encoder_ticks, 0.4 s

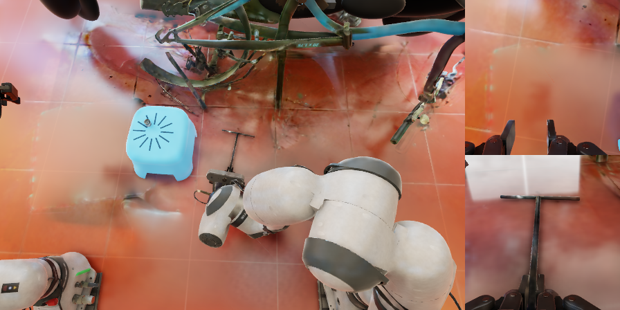R joints 51 33 11 -127 -93 128 152, 377 -65 15, 76 -13 -63, -17 -99 0, 12. L joints 3 -19 9 -136 2 129 2, 489 578 333, 21 3 -98, 14 -99 0, 36. Camera 85 -87 1034, 33 1 -94, 2 -100 -1
2632,2420,2177,598,985,3502,3780,12,2087,1834,2145,504,2073,3515,2072,36

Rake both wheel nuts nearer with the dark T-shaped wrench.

2624,2365,2184,566,1008,3507,3752,0,2087,1834,2145,504,2073,3515,2072,36
